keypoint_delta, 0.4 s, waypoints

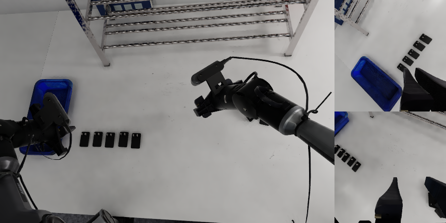R 18 680 325, -38 83 41, 82 10 57, 63. L -363 649 252, 21 88 43, 54 26 -80, 18. Camera 823, -13 91 39, 99 14 0

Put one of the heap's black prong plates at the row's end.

R641524424521494557556510485 L500500500502501496498499504
